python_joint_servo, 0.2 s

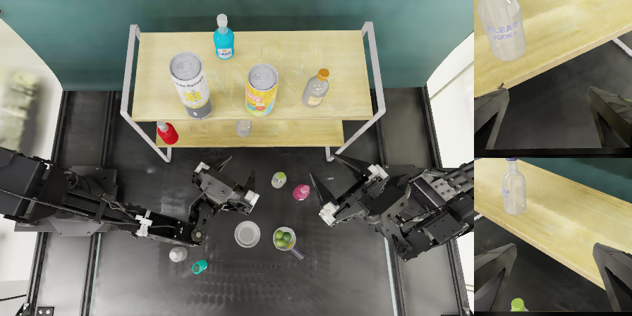R joints 39 -22 52 99 -87 -63, 35 -187 275, 78 60 -16, 61 -79 5, 60. L joints -16 13 17 -102 -68 66, 59 -2 212, 81 -47 -36, -51 -86 -1, 59. Camera -117 -4 894, 27 2 -96, 0 -100 -2
right.servo_j([0.672, -0.392, 0.904, 1.724, -1.513, -1.107])
right.gripper.move(0.060)
left.servo_j([-0.279, 0.228, 0.294, -1.775, -1.191, 1.144])
left.gripper.move(0.059)

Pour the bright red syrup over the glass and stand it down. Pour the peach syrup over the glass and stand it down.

right.servo_j([0.626, -0.415, 0.765, 1.723, -1.551, -1.231])
right.gripper.move(0.061)
left.servo_j([-0.318, 0.162, 0.363, -1.809, -1.313, 1.099])
left.gripper.move(0.060)
